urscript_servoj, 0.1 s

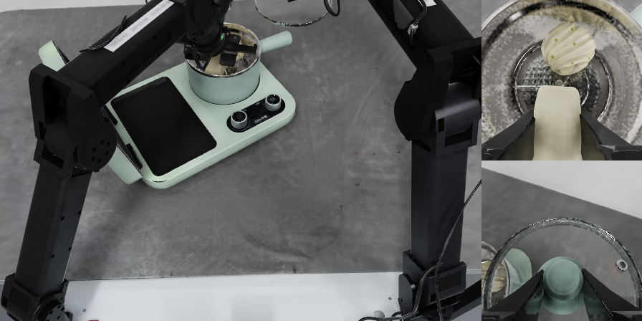R joints 15 120 124 -45 -9 -6, 562 -139 244, 66 28 -69, 40 -92 0, 30. L joints -35 132 130 -59 -9 -17, 481 17 140, 47 -11 -88, -25 -97 -1, 26. Camera -158 -13 752, 54 -1 -84, -4 -100 -1
servoj([0.2557, 2.0899, 2.1693, -0.7854, -0.1516, -0.1010]) # right
rq_move(166) # right
servoj([-0.6040, 2.3124, 2.2621, -1.0234, -0.1589, -0.2988]) # left
rq_move(178) # left

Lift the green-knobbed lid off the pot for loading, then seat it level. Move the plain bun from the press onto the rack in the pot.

servoj([0.2551, 2.0924, 2.1668, -0.7889, -0.1680, -0.1080]) # right
rq_move(230) # right
servoj([-0.5987, 2.3103, 2.1730, -0.9115, -0.1480, -0.2888]) # left
rq_move(192) # left
